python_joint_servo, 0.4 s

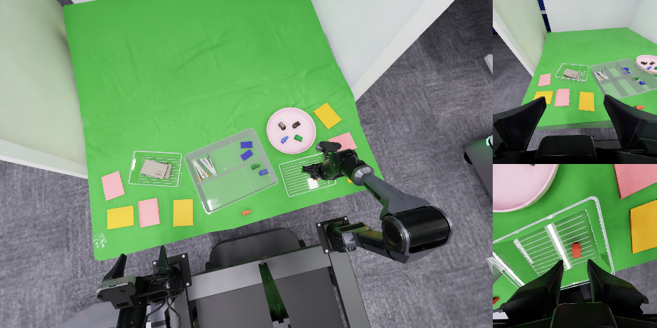R joints 0 89 -35 -3 41 20, 215 -310 59, -1 0 -100, -34 -94 0, 40. L joints -1 -1 -27 -1 64 1, 108 298 252, 86 -3 -51, -5 -100 -3, 100. Camera 142 -2 884, 22 -6 -97, -24 -97 0
right.servo_j([-0.001, 1.560, -0.619, -0.045, 0.717, 0.355])
right.gripper.move(0.040)
left.servo_j([-0.016, -0.015, -0.470, -0.014, 1.113, 0.013])
left.gripper.move(0.100)

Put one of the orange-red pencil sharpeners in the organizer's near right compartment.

right.servo_j([-0.015, 1.624, -0.593, -0.051, 0.616, 0.378])
